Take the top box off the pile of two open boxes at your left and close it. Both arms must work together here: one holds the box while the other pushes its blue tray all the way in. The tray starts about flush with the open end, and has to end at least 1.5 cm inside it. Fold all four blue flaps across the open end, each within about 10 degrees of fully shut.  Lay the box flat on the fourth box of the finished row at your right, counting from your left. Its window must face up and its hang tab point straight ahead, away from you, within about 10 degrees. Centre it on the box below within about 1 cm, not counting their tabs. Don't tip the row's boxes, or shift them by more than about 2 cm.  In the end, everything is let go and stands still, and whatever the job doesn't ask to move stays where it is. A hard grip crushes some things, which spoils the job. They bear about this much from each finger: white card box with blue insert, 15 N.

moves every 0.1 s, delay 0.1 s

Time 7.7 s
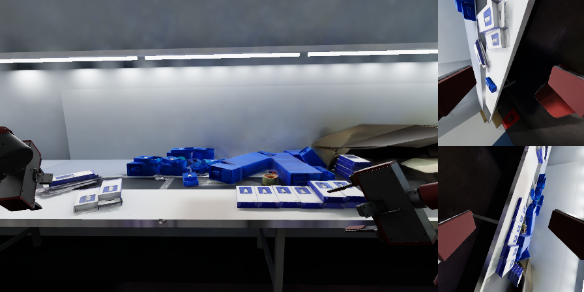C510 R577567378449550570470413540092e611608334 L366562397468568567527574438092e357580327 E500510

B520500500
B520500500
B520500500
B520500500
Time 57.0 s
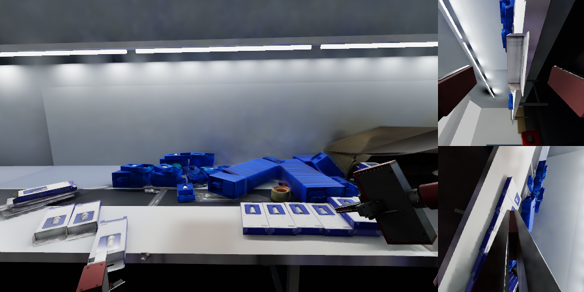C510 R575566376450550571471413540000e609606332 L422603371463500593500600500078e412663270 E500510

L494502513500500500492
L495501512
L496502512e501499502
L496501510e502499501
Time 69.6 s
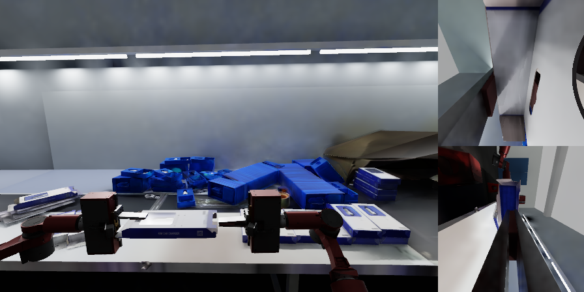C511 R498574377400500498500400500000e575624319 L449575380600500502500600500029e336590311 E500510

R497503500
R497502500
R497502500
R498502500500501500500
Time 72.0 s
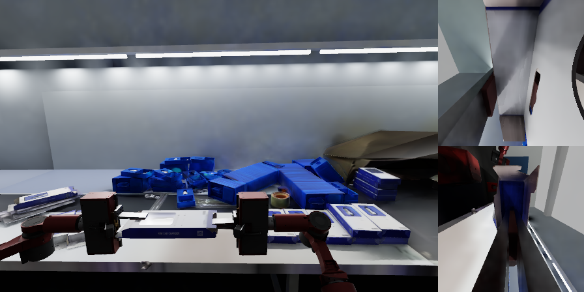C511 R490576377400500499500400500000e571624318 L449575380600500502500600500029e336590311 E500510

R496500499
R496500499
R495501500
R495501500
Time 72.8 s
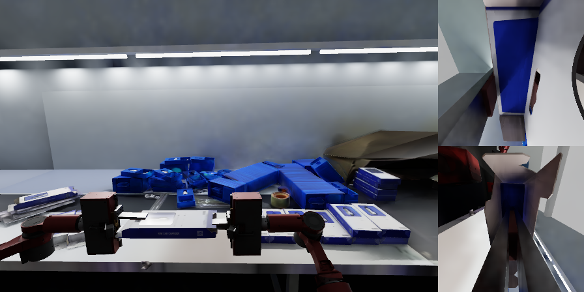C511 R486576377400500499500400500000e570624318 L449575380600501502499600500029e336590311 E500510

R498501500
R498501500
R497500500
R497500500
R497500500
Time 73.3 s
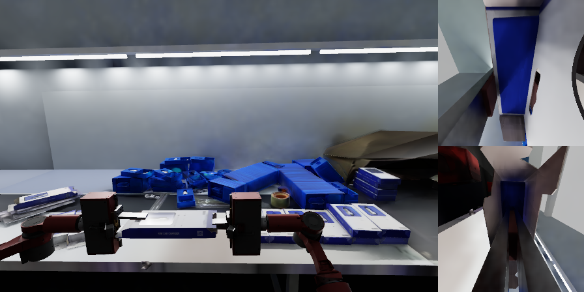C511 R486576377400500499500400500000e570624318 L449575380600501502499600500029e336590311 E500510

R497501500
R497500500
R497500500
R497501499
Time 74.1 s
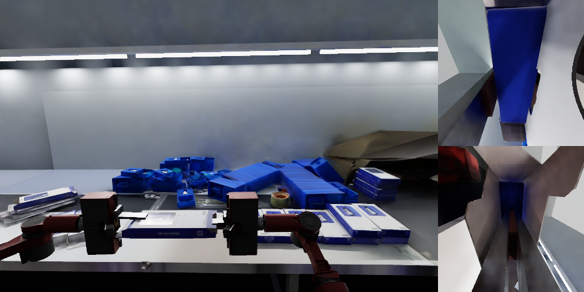C511 R484576377400500499500400500000e569623317 L449575380600501502499600500029e336590311 E500510

R500500500
R500500500
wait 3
R506500500
R512500500
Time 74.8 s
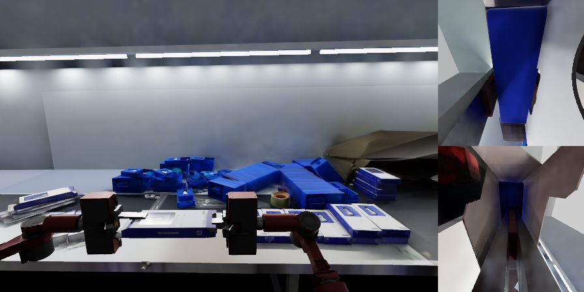C511 R483576377400500499500400500000e569623318 L449575380600501502499600500029e336590311 E500510

R514501500
R515501500
R515501500
R515501500
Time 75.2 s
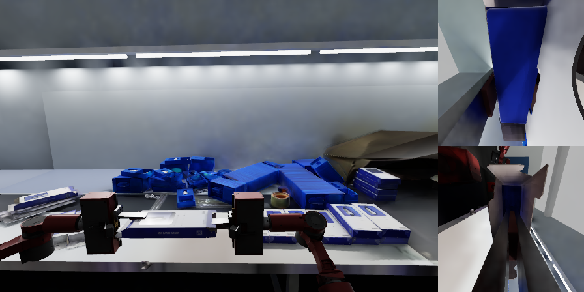C511 R489576377400500499500400500000e572624318 L449575380600501502499600500029e336590311 E500510

R515501500
R515500500
R509500500
R503487501
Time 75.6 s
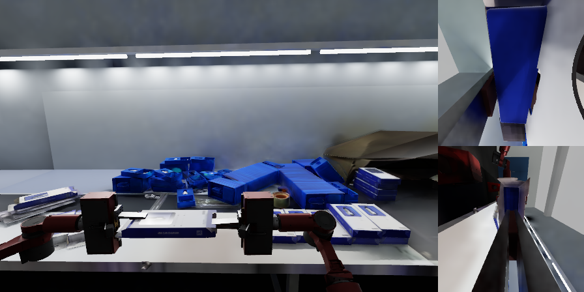C511 R494575377400500499500400500000e574624318 L449575380600501502499600500029e336590311 E500510

R499474500
R493482500
R488496500
R492501500
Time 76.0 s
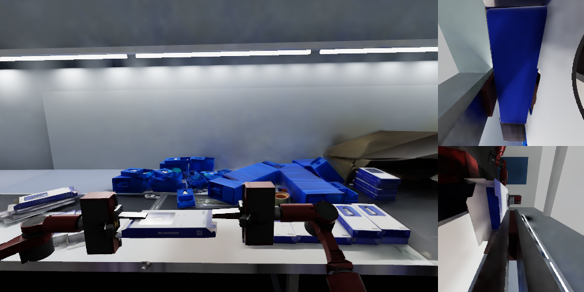C511 R493569377400500499500400500000e574621321 L449575380600501502499600500029e336590311 E500510

R496507500
R498512500
R498515500
R499509500
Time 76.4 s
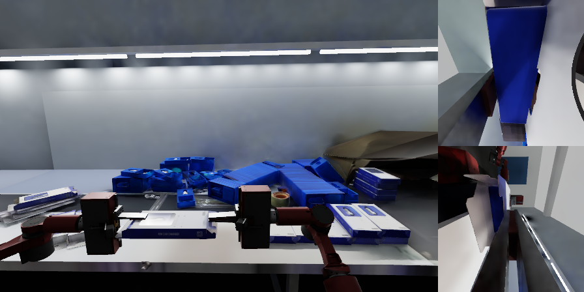C511 R492571377400499499501400500000e573622320 L449576380600501502499600500029e336590311 E500510

R504505504
R508503508
R510503510
R511502510
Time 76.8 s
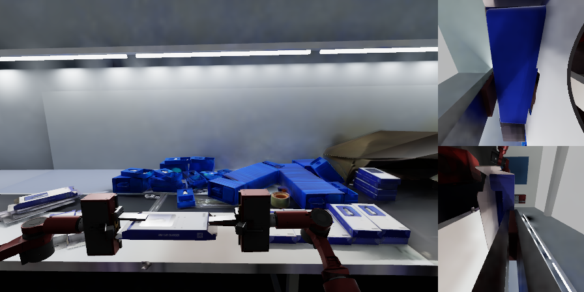C511 R492574379400500499500400500000e574623319 L449576380600501502499600500029e336590311 E500510

R511502510
R511502510
R510502508
R505502510
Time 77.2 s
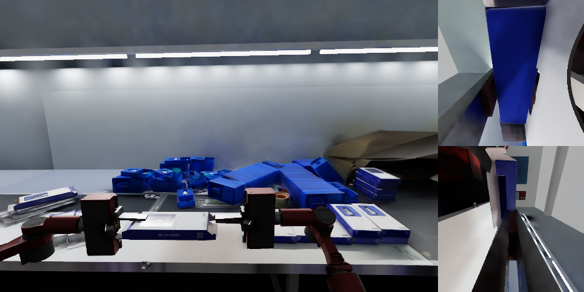C511 R496575383400500499500400500000e576621322 L449576380600501502499600500029e336590311 E500510

R501501513
R500500515
R500500515
R500500514
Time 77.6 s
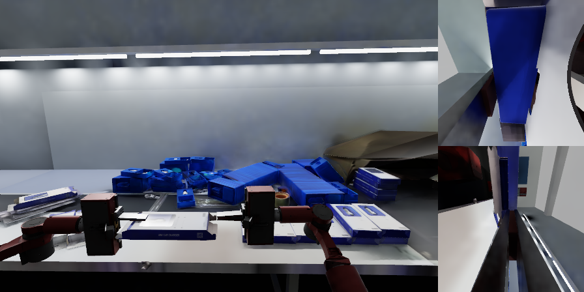C511 R497576389400500499500400500000e578617324 L449576380600501502499600500029e336590311 E500510

R500500514
R499500515
R500500509
R495500502
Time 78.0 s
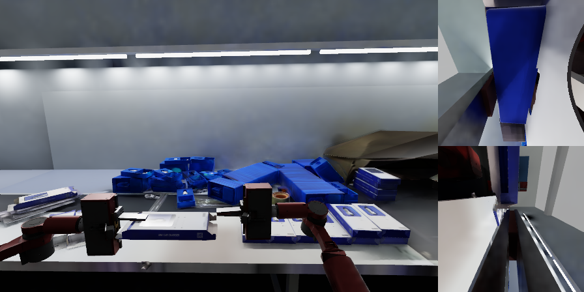C511 R496576393400500499500400500000e578613327 L449576380600501502499600500029e336590311 E500510

R489500499
R486500498
R489500499
R495501494
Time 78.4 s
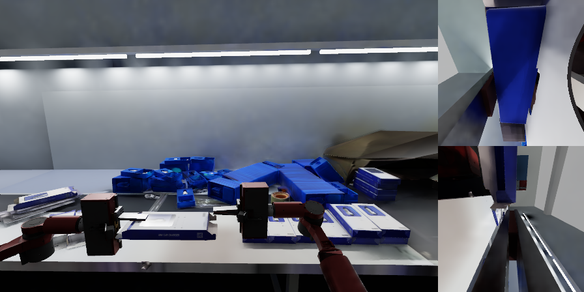C511 R493575394400499499501400500000e576613326 L449576380600501502499600500029e336590311 E500510

R499501488
R500501486
R500501486
R500501488
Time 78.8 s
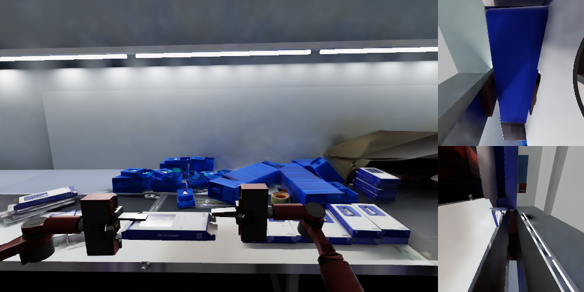C511 R493575390400499500501400500000e575616325 L449576380600501502499600500029e336590311 E500510

R495501490e501507497
R490501491e499506497
R493501494
R499501498
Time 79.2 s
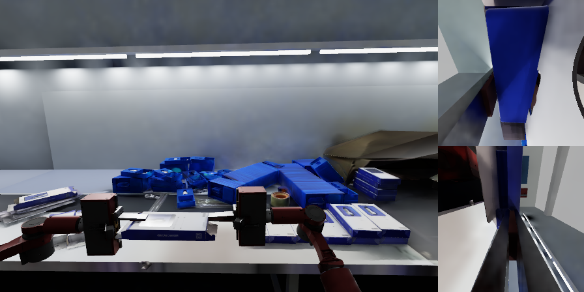C511 R491575386400500500500400500000e575619323 L449576380600501502499600500029e336590311 E500510

hold
R503500495
R506500490
R507501487
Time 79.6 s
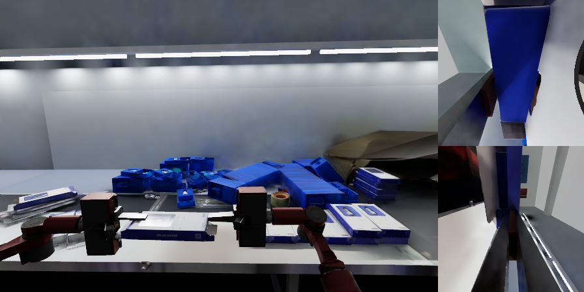C511 R491575383400500499500400500000e575621321 L449576380600501502499600500029e336590311 E500510

R507501488
R508501488
R508501488
R508502488
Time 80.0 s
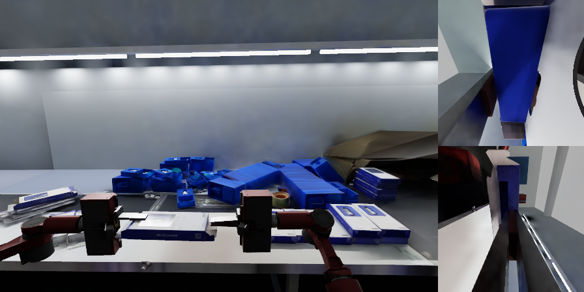C511 R494575377400500499500400500000e576624319 L449576380600501502499600500029e336590311 E500510

R507501490
R505501489
R504501487
R504501487
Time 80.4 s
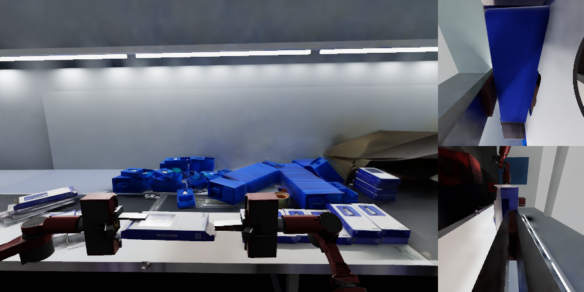C511 R496575373400500499500400500000e577627317 L449576380600501502499600500029e336590311 E500510

R503501487
R503501487
R504501486
R504501486
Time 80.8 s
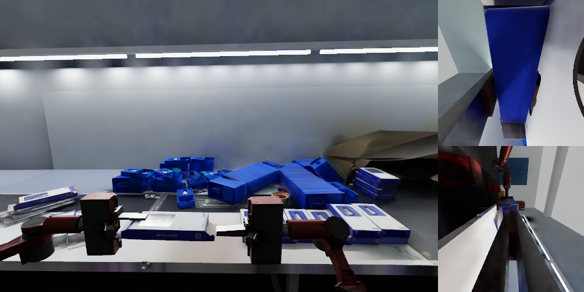C511 R497575366400500499500400500000e577631314 L449576380600501502499600500029e336590311 E500510

R502501491
R498501492
R496501489
R495501488
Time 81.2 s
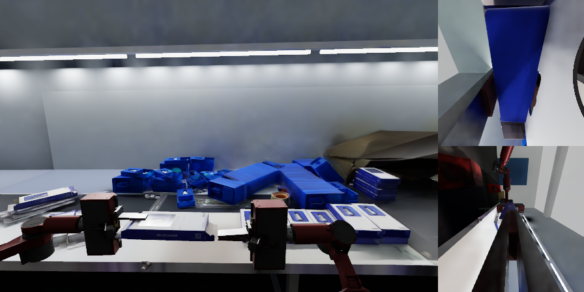C511 R498575363400500499500400500000e577633312 L449576380600501502499600500029e336590311 E500510

R491500494e489501496
R487501500e487498498
R487500501
R493500506
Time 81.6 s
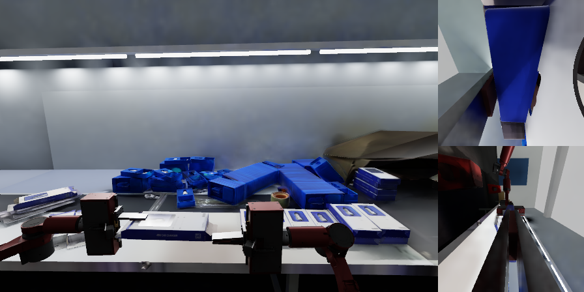C511 R494575360400500499500400500000e574633311 L449576380600501502499600500029e336590311 E500510

R498501512
R500500515
R500500515
R500500512
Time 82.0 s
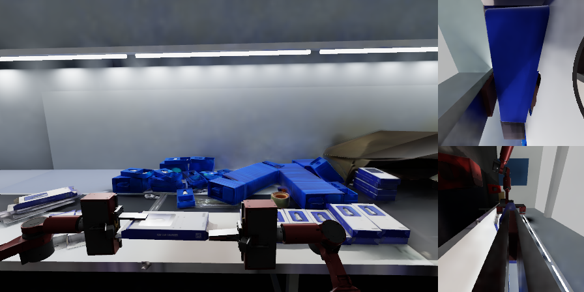C511 R492575365400500499500400500000e573631312 L449576380600501503499600500029e336590311 E500510

R496500510
R491500509
R493501506
R498501502
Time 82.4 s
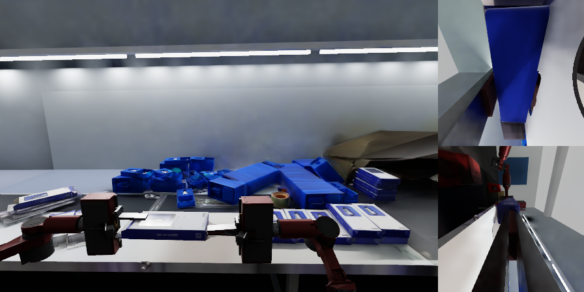C511 R491575369400500499500400500000e573629314 L449576380600501503499600500029e336590311 E500510

hold
R505500502
R511501505
R513501506
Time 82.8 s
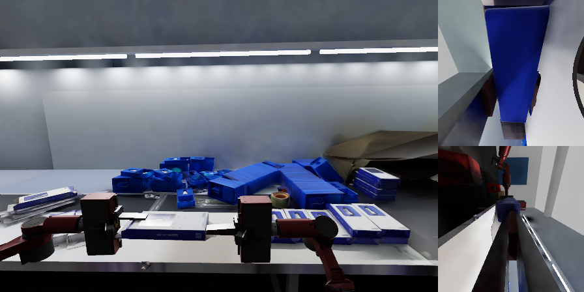C511 R491575370400500499500400500000e573629315 L449576380600501503499600500029e336590311 E500510

R514501506
R513502506
R512502506
R507506507
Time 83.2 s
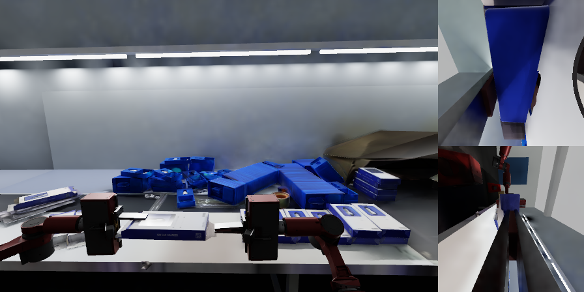C511 R497576373400500499500400500000e576628316 L449576380600501503499600500029e336590311 E500510

R502511507
R500513507
R499513507
R500513507
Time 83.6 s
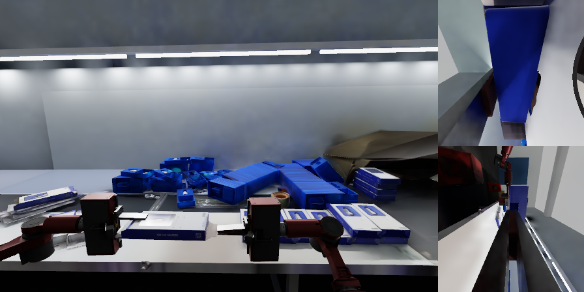C511 R497579375400500499500400500000e577628316 L449576380600501503499600500029e336590311 E500510

R500512506
R494506503
R488501501
R486500500
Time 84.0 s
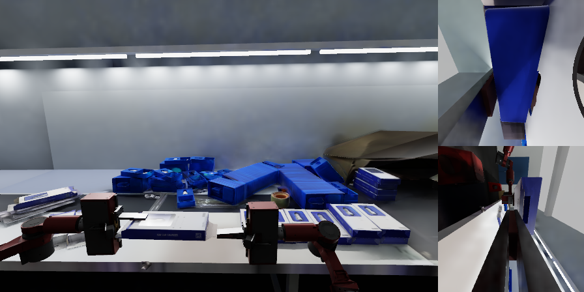C511 R496583377400500499500400500000e577629316 L449576380600501503499600500029e336590311 E500510

R490500500
R496489500
R500478500
R494480500
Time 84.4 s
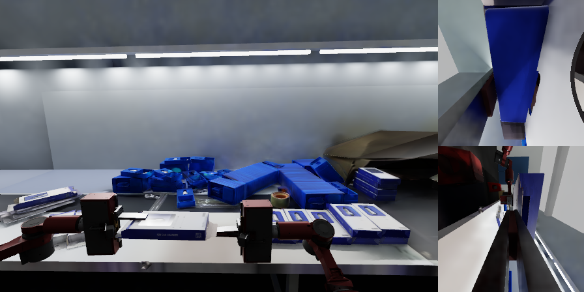C511 R493580377400501499499400501000e575627317 L449575380600500503500600500029e336590311 E500510

R488487500
R492494500
R497499500
R501501500500500500540
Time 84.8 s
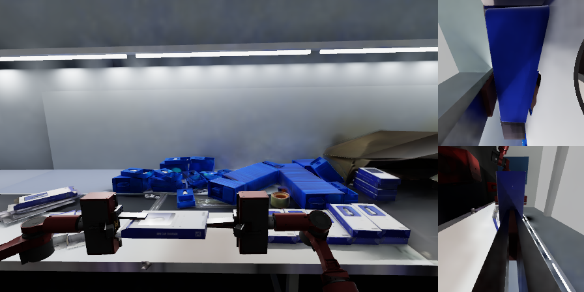C511 R490575377400500499500400500000e573624318 L449575380600500503500600500029e336590311 E500510

R503501500500500500540
R503501500500499500529
R504501500500500500508
R504502500
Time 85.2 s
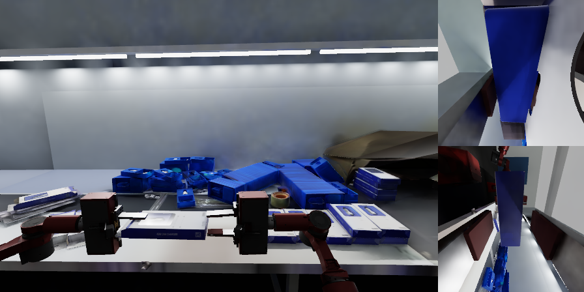C511 R490575377400500499500400500047e573624318 L449575380600500503500600500029e336590311 E500510

R504502500
R504501500
R504501500
R503501500
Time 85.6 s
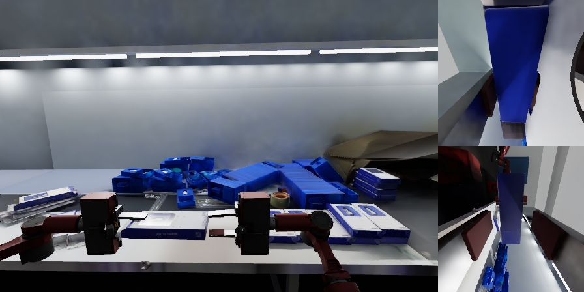C511 R491576377400500499500400500048e574625318 L449575380600500503500600500029e336590311 E500510

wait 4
R494501500
R488501500500501500500
R486501499500502500500
R485501498500502499500 Le504509501
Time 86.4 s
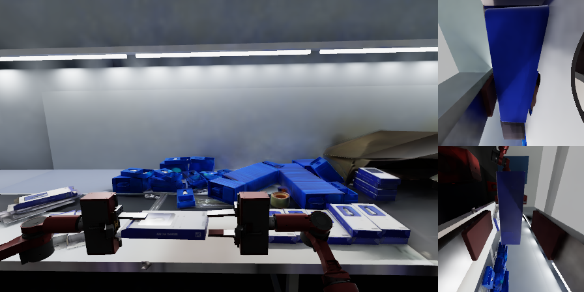C511 R490576377400500500500400500048e573625318 L449575380600500503500600500029e336590311 E500510

R485501498500502499500 Le505510501
R486500499500502500500
R490500499
R496501499500501500476
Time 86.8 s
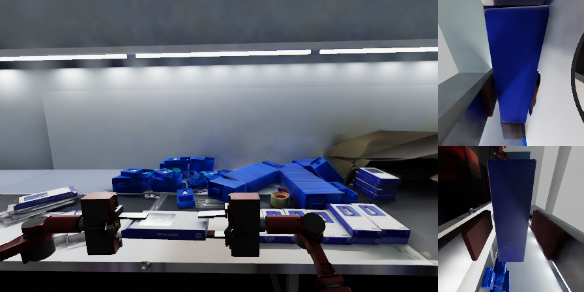C511 R484576377400500503500400500048e570625316 L449575380600501502499600500029e337592311 E500510

R499501500500501500476
R499500500500500500491
hold
hold
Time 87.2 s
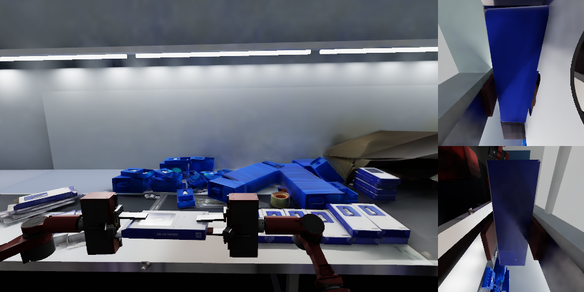C511 R484576377400500504500400500028e570626316 L449575380600501502499600500028e337592311 E500510

hold
R500500500500500500506
hold
L500500500500500500532
L500500500500500500532
L500501500501500500512
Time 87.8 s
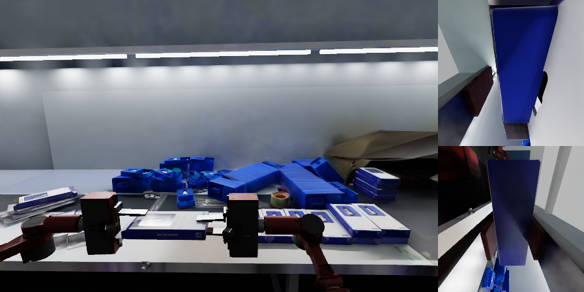C511 R484576377400500504500400500028e570626316 L449575380600501502499600500061e337592311 E500510

hold
hold
hold
R502500500 L495500500500500500532
R504499500 L491500500500500500532
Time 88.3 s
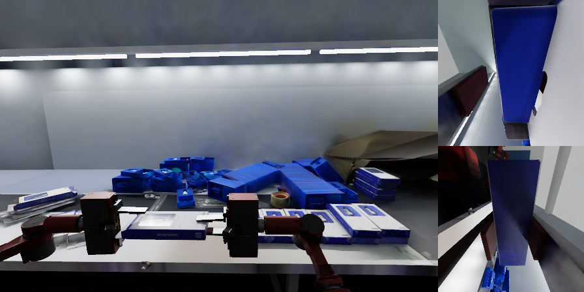C511 R484576377400500504500400500028e570626316 L449575380600500502500600500082e337592311 E500510

R505498500 L491500501500500500510
R505499500 L491500501
R504499500 L492501500
R504499500 L493501500
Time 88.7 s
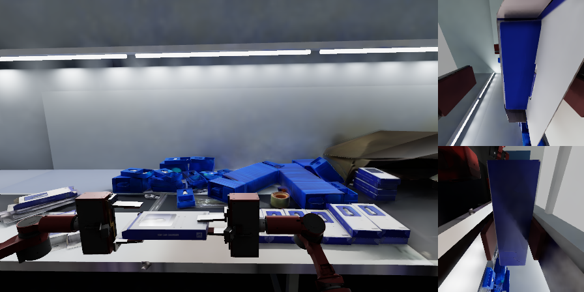C511 R485576376400501504499400500028e570626316 L446575379600501502499600500093e336592310 E500510

R504499500 L493501501
R503499500 L493500501
R503499500 L494500500
R503499500 L495500500
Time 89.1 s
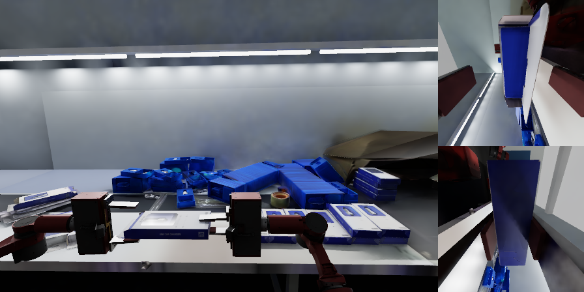C511 R486575376400501504499400500028e571626316 L443575379600501502499600500093e335591309 E500510

R502499500 L496501500
R502500500 L496501500
R502499500 L496501501
R502499501 L496500501
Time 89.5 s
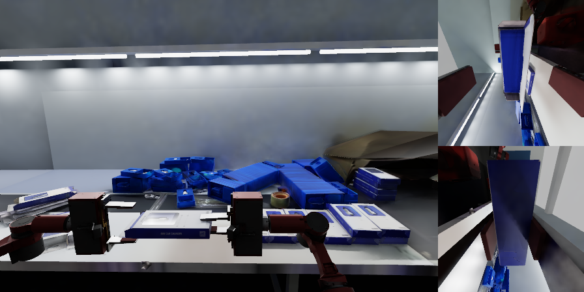C511 R487575376400501504499400500028e571626316 L441575380600501502499600500093e334591309 E500510

R502499501 L497500500
R503500500 L497500500
R503500500 L496500500
R502499500 L496501500
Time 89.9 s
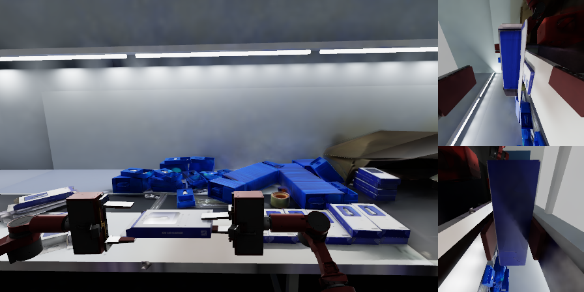C511 R487574376400501504499400500028e571626317 L440575380600501502499600500093e333591308 E500510

R502499500 L497501500
R502500500 L497500500
R502500500 L496500501
L497500501
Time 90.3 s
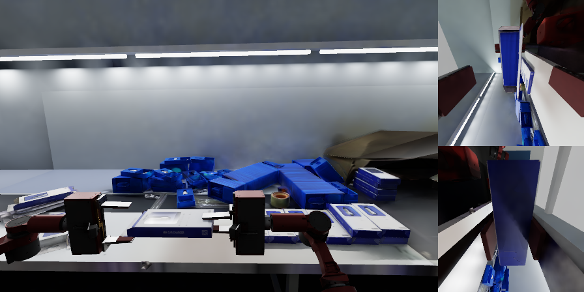C511 R488574376400501504499400500028e571626317 L438575380600501502499600500092e333591308 E500510

Re495499499 L499501500
Re495500499
hold
hold
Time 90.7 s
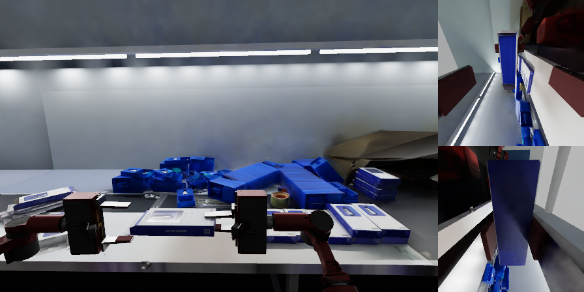C511 R489574376400501504499400501028e571625317 L438575380600501502499600500092e333591308 E500510

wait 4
R501501502500501500500e500501499
R504503508500505499500e499504497
R510506516500511499500e499508493
R517508524499516499500e498512490
